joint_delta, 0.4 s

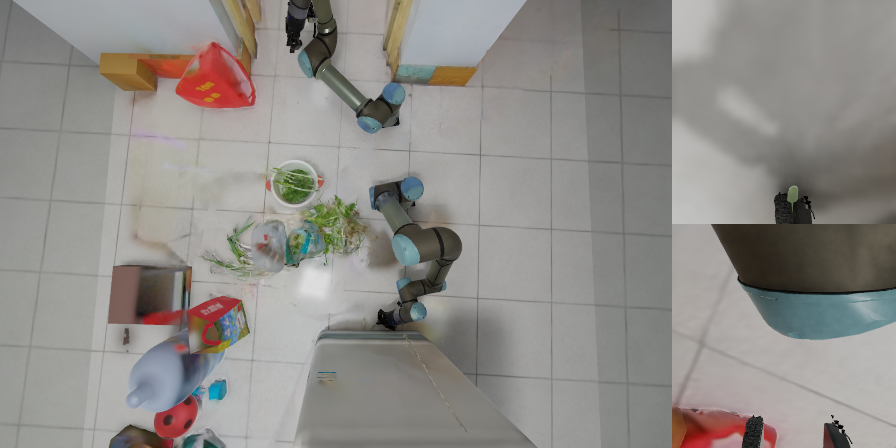R joints 38 -6 -69 -205 72 119, 460 -477 336, 34 6 -94, -21 98 -1, 32. L joints 3 -127 -110 -13 58 55, 246 898 21, 51 33 -79, -54 84 0, 3. Camera 402 437 1446, -1 -7 -100, -99 17 0

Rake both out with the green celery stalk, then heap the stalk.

R500500500500500500499 L472490500565538398497
